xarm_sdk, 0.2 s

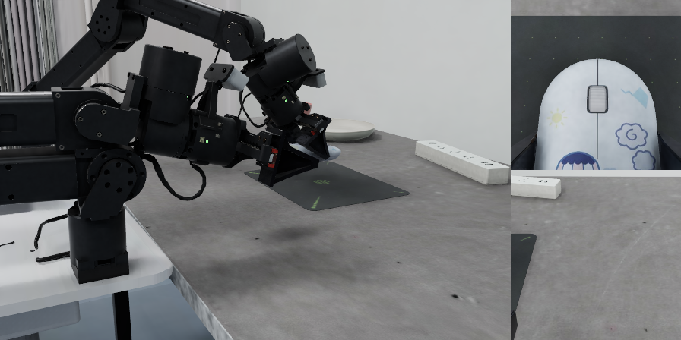R 235 -325 117, 96 -9 -26, -8 -100 4, 89. L 414 -119 62, 63 -1 -78, -3 -100 -1, 59. Camera -105 -855 273, 46 85 -27, 88 -48 0
right.set_servo_cartesian([234.8, -325.0, 117.0, 170.9, -74.4, 4.3])
right.set_gripper_position(850)
left.set_servo_cartesian([414.1, -118.9, 62.3, -179.0, -39.1, -2.1])
left.set_gripper_position(564)

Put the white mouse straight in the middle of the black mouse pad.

left.set_servo_cartesian([424.3, -123.0, 42.9, -179.6, -39.4, -2.2])
left.set_gripper_position(171)
